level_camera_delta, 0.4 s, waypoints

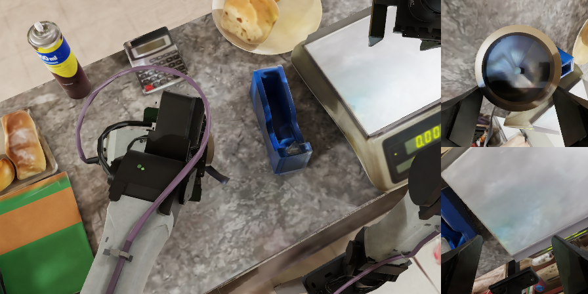R 312 583 430, 4 91 42, 99 0 -11, 86. L -43 638 243, -8 86 51, 13 -49 86, 86. Camera 825, 0 93 37, 100 0 0

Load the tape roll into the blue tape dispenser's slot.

R501501503500500500501 L652490620506511436459
